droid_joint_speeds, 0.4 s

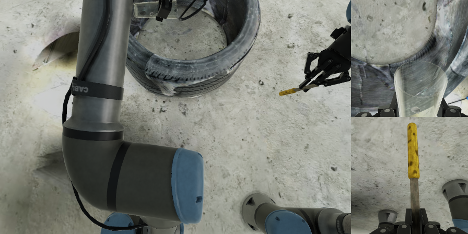R joints -92 -104 -74 -125 113 30, 447 -321 325, -48 39 -78, -62 -78 0, 12. L joints -98 -121 -43 -106 110 86, 679 129 379, 2 32 -95, -100 8 0, 46. Camera 237 88 852, 22 0 -98, -1 -100 0

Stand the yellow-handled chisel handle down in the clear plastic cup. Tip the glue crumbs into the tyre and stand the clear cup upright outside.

[-0.02, 0.29, -0.63, 0.33, 0.92, 0.62, 1.00, -0.19, -0.43, -0.06, 0.39, 0.94, -0.08, 0.93]
